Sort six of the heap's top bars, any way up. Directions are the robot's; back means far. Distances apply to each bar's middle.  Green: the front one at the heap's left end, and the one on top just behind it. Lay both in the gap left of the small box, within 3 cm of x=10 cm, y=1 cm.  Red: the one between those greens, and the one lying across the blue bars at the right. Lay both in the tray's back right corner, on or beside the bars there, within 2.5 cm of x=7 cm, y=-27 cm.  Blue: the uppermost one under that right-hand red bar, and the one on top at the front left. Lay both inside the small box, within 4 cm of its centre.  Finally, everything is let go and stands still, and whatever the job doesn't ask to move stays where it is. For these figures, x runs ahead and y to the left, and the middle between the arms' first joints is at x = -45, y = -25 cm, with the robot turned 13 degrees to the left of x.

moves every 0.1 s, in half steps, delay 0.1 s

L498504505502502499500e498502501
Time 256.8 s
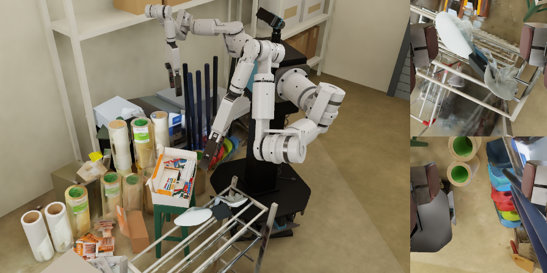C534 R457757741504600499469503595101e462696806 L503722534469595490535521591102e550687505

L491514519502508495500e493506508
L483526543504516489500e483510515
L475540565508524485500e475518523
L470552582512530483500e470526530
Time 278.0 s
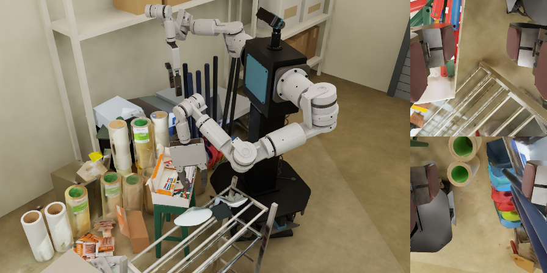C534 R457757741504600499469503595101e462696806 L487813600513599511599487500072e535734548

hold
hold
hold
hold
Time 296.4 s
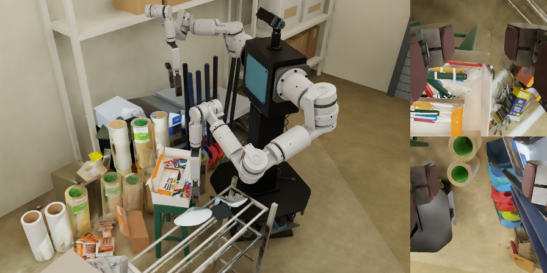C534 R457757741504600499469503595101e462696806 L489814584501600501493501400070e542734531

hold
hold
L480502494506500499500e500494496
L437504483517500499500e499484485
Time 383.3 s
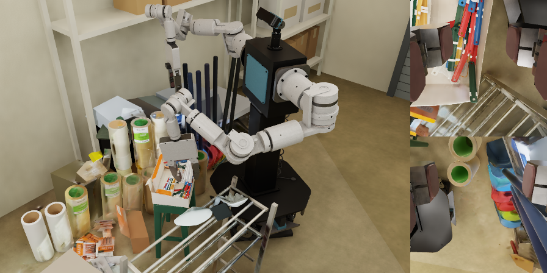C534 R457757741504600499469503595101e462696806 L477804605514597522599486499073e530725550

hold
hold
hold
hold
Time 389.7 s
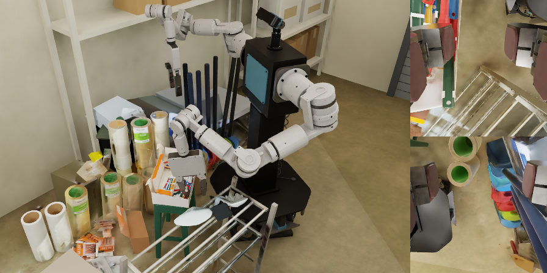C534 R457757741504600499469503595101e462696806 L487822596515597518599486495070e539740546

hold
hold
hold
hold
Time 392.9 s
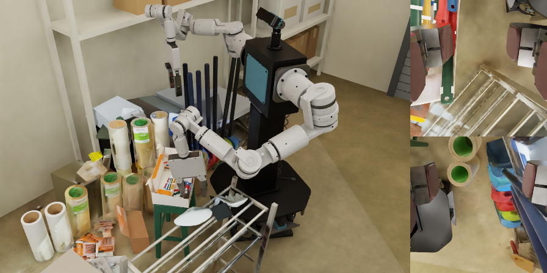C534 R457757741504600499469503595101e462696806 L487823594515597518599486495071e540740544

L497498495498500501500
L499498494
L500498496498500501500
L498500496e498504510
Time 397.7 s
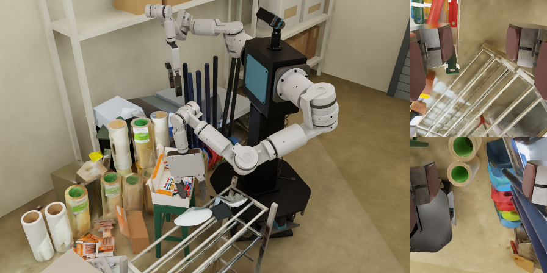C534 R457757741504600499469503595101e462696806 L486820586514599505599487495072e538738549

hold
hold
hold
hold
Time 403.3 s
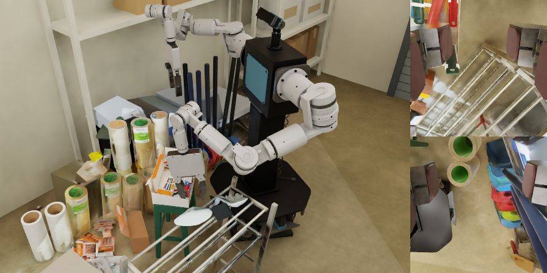C534 R457757741504600499469503595101e462696806 L486820586514599504599487495072e538738549

hold
hold
hold
hold
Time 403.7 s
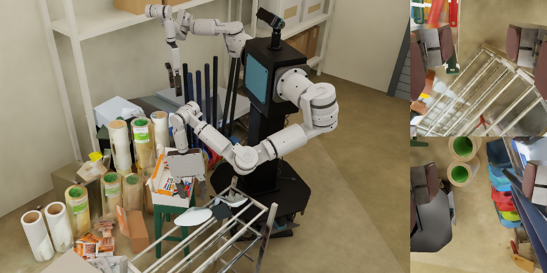C534 R457757741504600499469503595101e462696806 L486820586514599504599487495070e538738549

hold
hold
hold
hold
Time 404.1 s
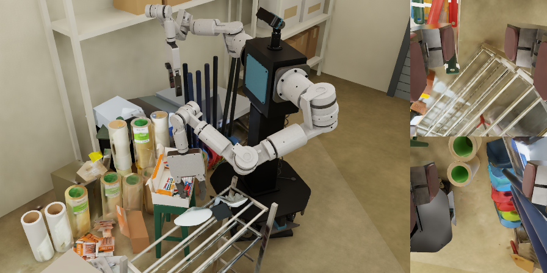C534 R457757741504600499469503595101e462696806 L486820586514599504599487495070e538738549

hold
hold
L500496500499504503500e504502494
L502488495500512509500e511506477
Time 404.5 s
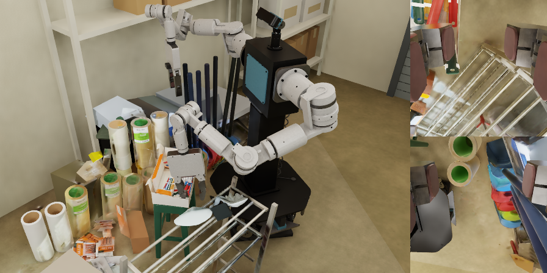C534 R457757741504600499469503595101e462696806 L485820586513599504599487494071e538739548

L507480490501520515500e523512459
L514476487500526518500e527514450
L518478487497526517500e527510454
L515486489496516511500e519506469
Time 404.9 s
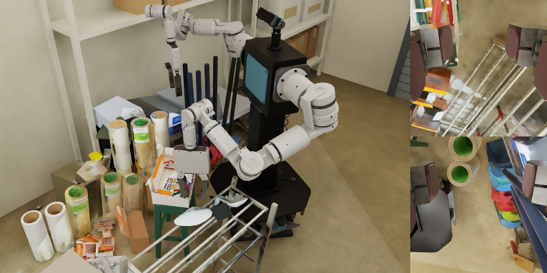C534 R457757741504600499469503595101e462696806 L487815584503600503598498479073e542740541

L506496495500506504500e509504487
hold
hold
hold
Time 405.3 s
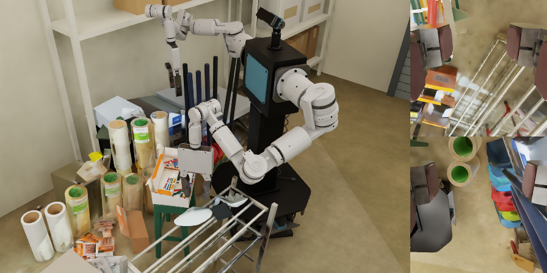C534 R457757741504600499469503595101e462696806 L489814583500600502597501475073e544741538

hold
hold
hold
hold
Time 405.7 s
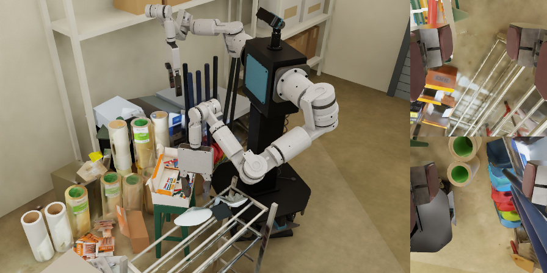C534 R457757741504600499469503595101e462696806 L489814583500600502597501475071e544741538

hold
hold
L500500500500540500500
L500500500498580501500
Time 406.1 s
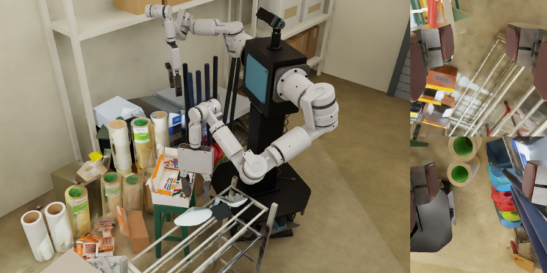C534 R457757741504600499469503595101e462696806 L489814583500600502595501468070e544740537

L498498496498588501500
L498498496500588500500
L498498496500588500500e498490490
L498500496498588501500e499498498
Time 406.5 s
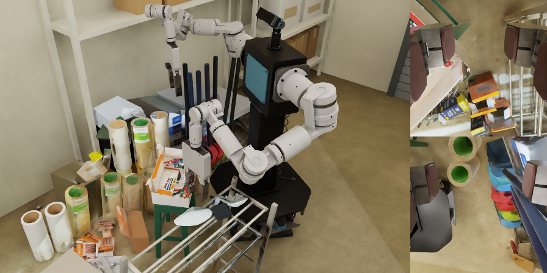C534 R457757741504600499469503595101e462696806 L489814584501600502555501416070e543735532

L501500502500588500500
L499500498500590500500
L497498495500550500500e501498497
L498498496500508500500e502510508
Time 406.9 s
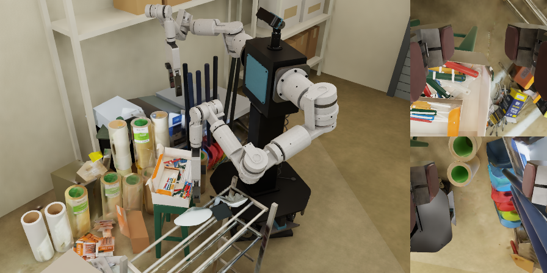C534 R457757741504600499469503595101e462696806 L489814583501600501495501400071e542733530

hold
hold
hold
hold
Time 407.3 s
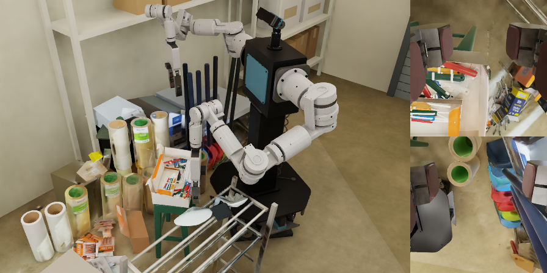C534 R457757741504600499469503595101e462696806 L489814583501600501494501400073e543734531

hold
hold
hold
hold
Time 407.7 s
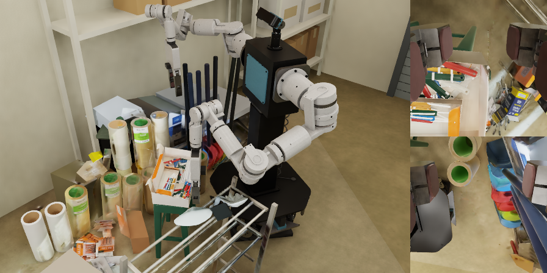C534 R457757741504600499469503595101e462696806 L489814583501600501494501400073e543734531

hold
hold
L488502499502502499500e499498498
L460504494511502499500e498488492
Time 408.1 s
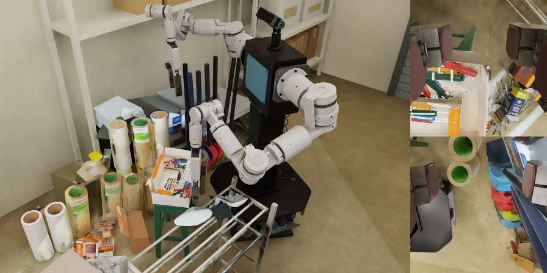C534 R457757741504600499469503595101e462696806 L488814583501600501493501400071e543734531

L436504486517500499500e498484486
L445500482515498499500e499484487
L473498490506496499500e499492494
L494500496
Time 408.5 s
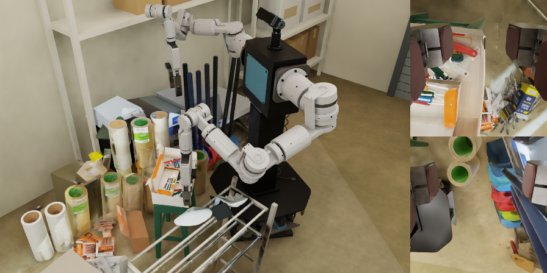C534 R457757741504600499469503595101e462696806 L478815581502599511493511401070e542732529

hold
hold
hold
hold
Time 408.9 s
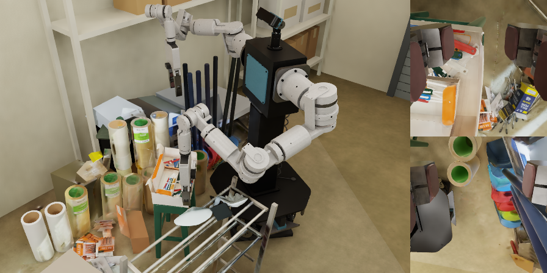C534 R457757741504600499469503595101e462696806 L478814581502599511494511401070e542731529

hold
hold
hold
hold
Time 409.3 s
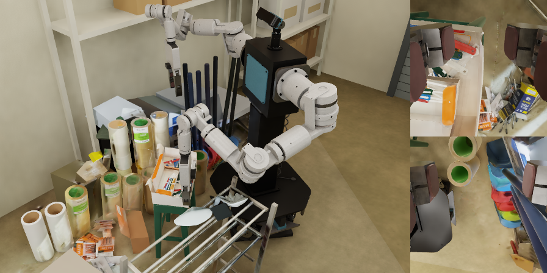C534 R457757741504600499469503595101e462696806 L478814581502599511494511401071e542731529

hold
hold
hold
hold
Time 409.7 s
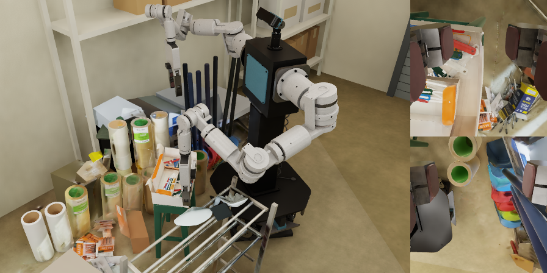C534 R457757741504600499469503595101e462696806 L478814581502599511494511401072e542731529

hold
hold
hold
hold
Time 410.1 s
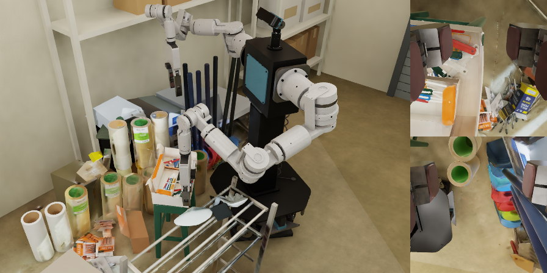C534 R457757741504600499469503595101e462696806 L478814581502599511494511401073e542731529

hold
hold
hold
hold
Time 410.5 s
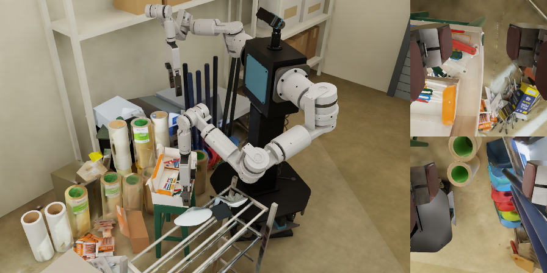C534 R457757741504600499469503595101e462696806 L478814581502599511494511401072e542731529

hold
hold
hold
hold
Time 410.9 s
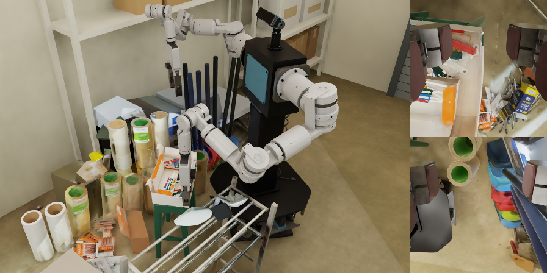C534 R457757741504600499469503595101e462696806 L478814581502599511494511401071e542731529

hold
hold
hold
hold
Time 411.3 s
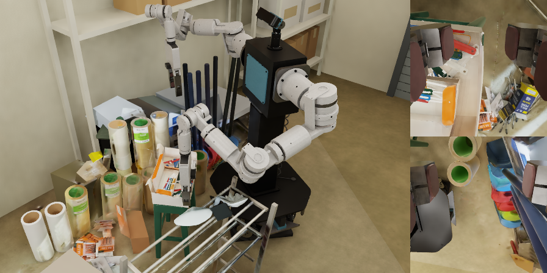C534 R457757741504600499469503595101e462696806 L478814581502599511494511401069e542731529

hold
hold
hold
hold
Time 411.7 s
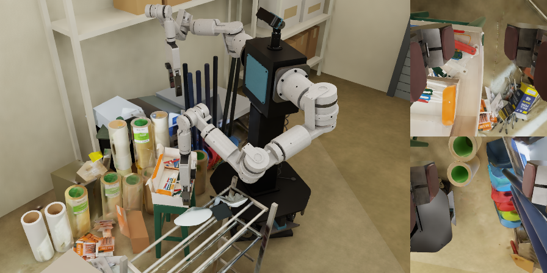C534 R457757741504600499469503595101e462696806 L478814581502599511494511401071e542731529

hold
hold
hold
hold
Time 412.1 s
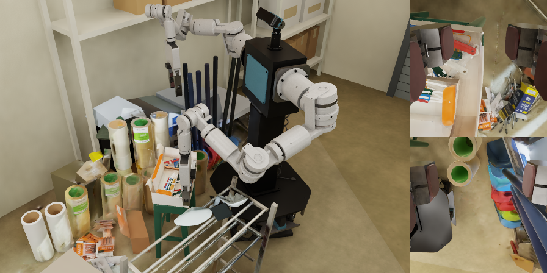C534 R457757741504600499469503595101e462696806 L478814581502599511494511401072e542731529

hold
hold
hold
hold
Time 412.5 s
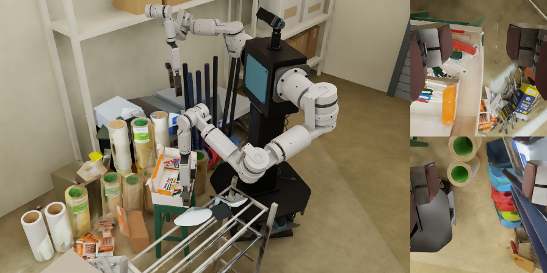C534 R457757741504600499469503595101e462696806 L478814581502599511494511401073e542731529

L502500499500500500460
L504502498500500500460
L504504500500500500493
L503502501500500500482e506524517
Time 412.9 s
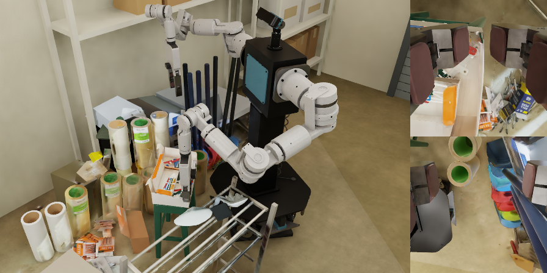C534 R457757741504600499469503595101e462696806 L478815581502599511494511401024e542732529

Le506524517
L502502504
L500500500500502500505
hold
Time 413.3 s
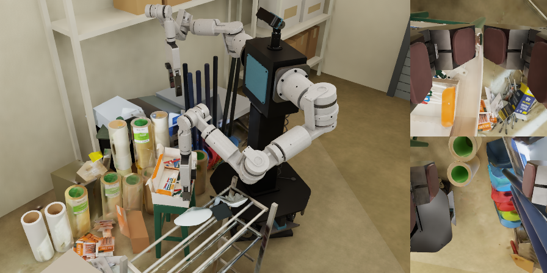C534 R457757741504600499469503595101e462696806 L478815581502599511494511401014e543734531

hold
hold
hold
hold
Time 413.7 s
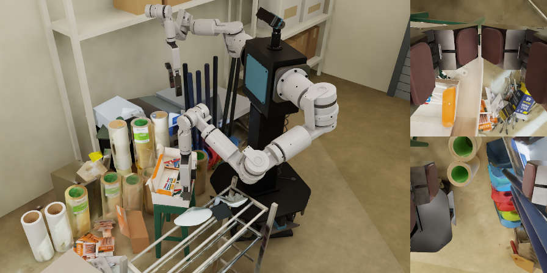C534 R457757741504600499469503595101e462696806 L478815581502599511493511401013e542734531

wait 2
L499496503
L499492503
L498488501
L499488498
L497476504e495502513
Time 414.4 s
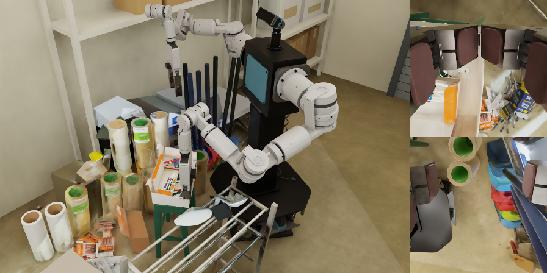C534 R457757741504600499469503595101e462696806 L478813581502599511493511401013e542733532

L496466506e490498516
L497478508
L499492503
hold
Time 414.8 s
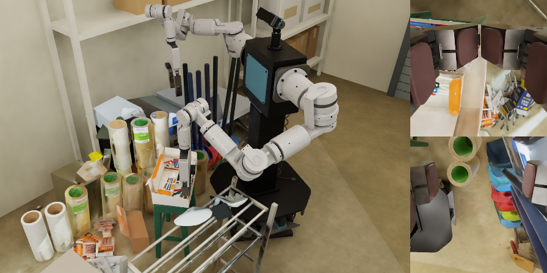C534 R457757741504600499469503595101e462696806 L478809582501599511493511401013e540733534

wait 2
L494484507505484497500
L490468516511468495500
L485472516512464497500
L485482509513464499500
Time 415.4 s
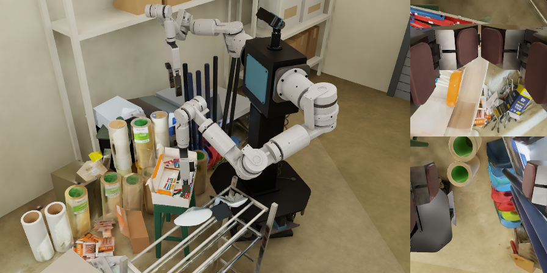C534 R457757741504600499469503595101e462696806 L476805584502599516508516402013e540732534

L486486507512464501500
L487488506512464501500
L486488509512466501500
L486490507510466502500
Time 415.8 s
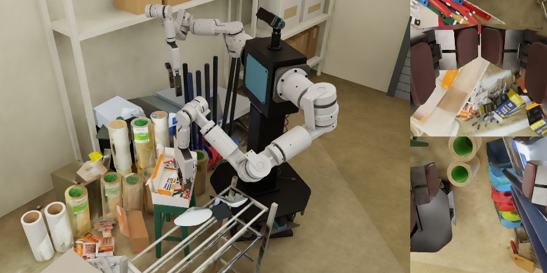C534 R457757741504600499469503595101e462696806 L473801585496597524534524409013e542735533

L486488507510464502500
L486488507510464502500
L483488506509464505500
L484488503509464505500
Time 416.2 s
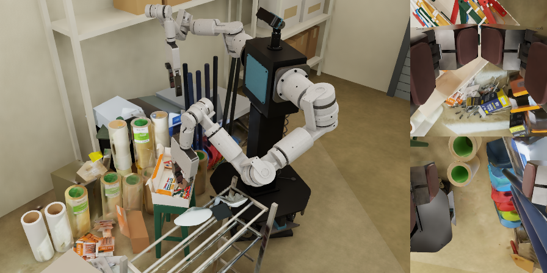C534 R457757741504600499469503595101e462696806 L470799587487595529557531424013e546739532

L484488503509464505500
L482488504508464507500
L481486507506464508500
L481486507505464506500
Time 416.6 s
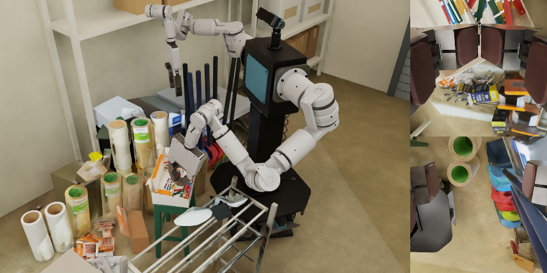C534 R457757741504600499469503595101e462696806 L466796587475592529574537444013e550745533

L481486507505466506500
L480484505505466506500
L478486501503464507500
L478486501503464507500
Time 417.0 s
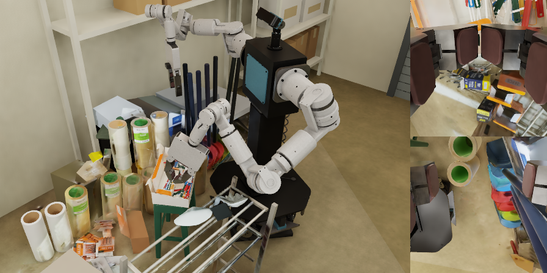C534 R457757741504600499469503595101e462696806 L461793587463590524584543468013e552749537

L478482501501464506500
L476476500501464506500
L486484504500482504500e489506534
L495494504e496504520
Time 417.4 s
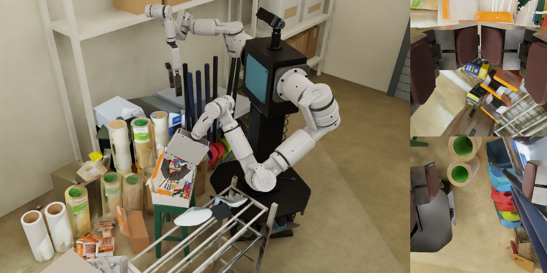C534 R457757741504600499469503595101e462696806 L456788587454588514588547491013e551751543

hold
hold
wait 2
L494508501e503500492
L480530505e509498472
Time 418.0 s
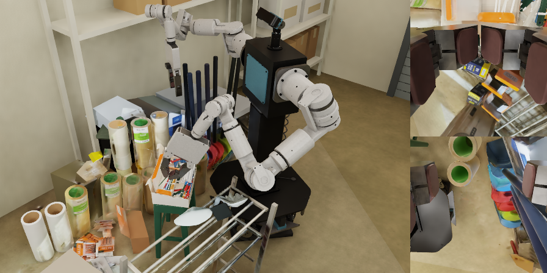C534 R457757741504600499469503595101e462696806 L456788587454588514587548491013e551751544

L471560505498502501500e518494449
L470586497e527492434
L479600488e530490431
L490592483501498497500e527490441
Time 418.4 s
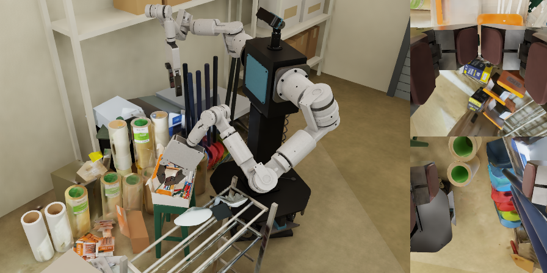C534 R457757741504600499469503595101e462696806 L450802589453587514587548490013e554750535

L499562483e519492460
L501526488e508496483
L500506496
hold
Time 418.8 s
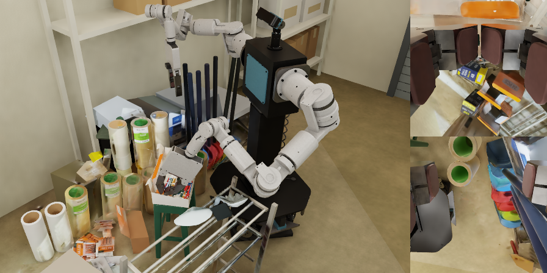C534 R457757741504600499469503595101e462696806 L449812587454588514588547491013e557749528

hold
hold
L500500500500498500512
L500500500500498500512
hold
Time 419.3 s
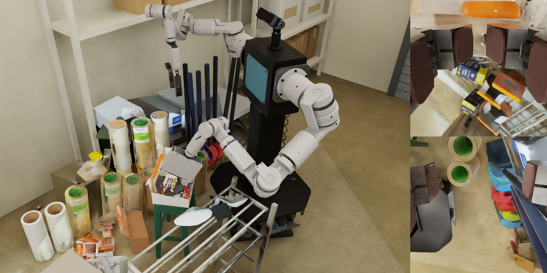C534 R457757741504600499469503595101e462696806 L449812586454588514588547491023e557749528

hold
hold
hold
hold
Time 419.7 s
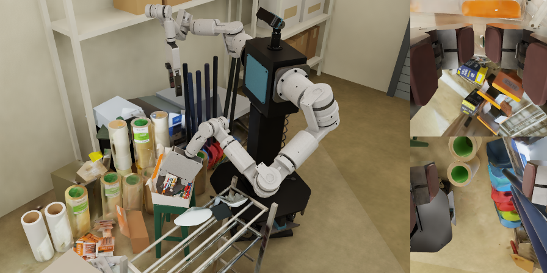C534 R457757741504600499469503595101e462696806 L449812586454588514588547492024e557749528

hold
hold
hold
hold
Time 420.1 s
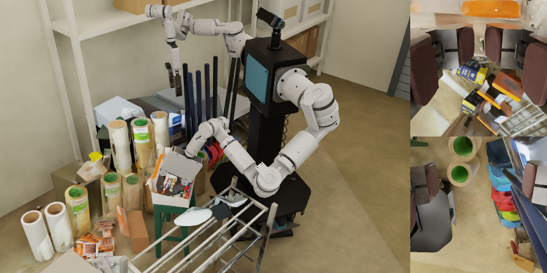C534 R457757741504600499469503595101e462696806 L449812586454588514588547492024e557749528

hold
hold
hold
hold
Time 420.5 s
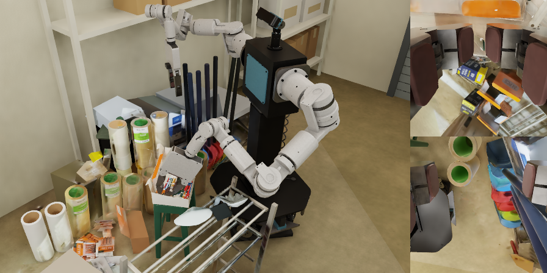C534 R457757741504600499469503595101e462696806 L449812586454588514588547492024e557749528

hold
hold
hold
hold
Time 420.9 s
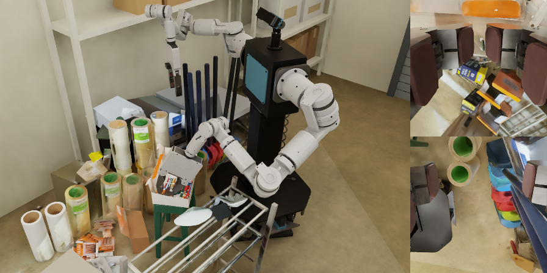C534 R457757741504600499469503595101e462696806 L449812586454588514588547492024e557749528

hold
hold
hold
hold
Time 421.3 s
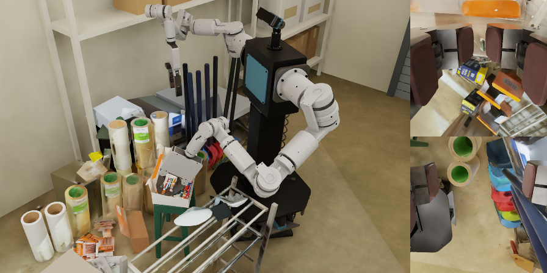C534 R457757741504600499469503595101e462696806 L449812586454588514588547492024e557749528

hold
hold
hold
hold
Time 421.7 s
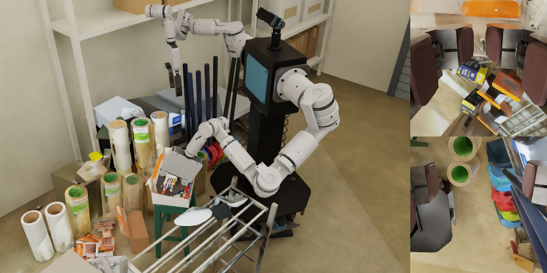C534 R457757741504600499469503595101e462696806 L449812586454588514588547492024e557749528

hold
hold
hold
hold
